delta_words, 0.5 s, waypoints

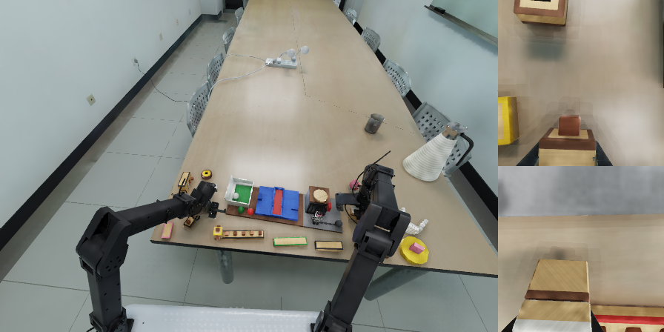R 458 775 452, 12 99 -3, 24 0 97, 31. L -154 796 480, 8 87 49, 98 1 -19, 31. Camera 820, 1 74 67, 100 -2 0

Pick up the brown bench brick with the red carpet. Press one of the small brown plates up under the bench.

R left 19 up 63 away 21 tipaway 5 close 31 L right 6 up 59 near 6 tipaway 4 cw 6 tipright 1 close 31
